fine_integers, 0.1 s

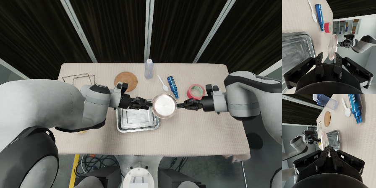R 427 -193 162, 4 87 -50, -2 -50 -87, 5. L 422 -25 147, -5 -94 -35, 0 -35 94, 44. Camera 187 3 858, 39 2 -92, 5 -100 0
42685,-19276,16150,-20919,428,-278,454,42174,-2453,14662,19289,-362,-433,4411

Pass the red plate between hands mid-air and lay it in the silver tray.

42685,-19279,16150,-20919,444,-268,0,43115,-3953,13647,19144,-422,-335,3418
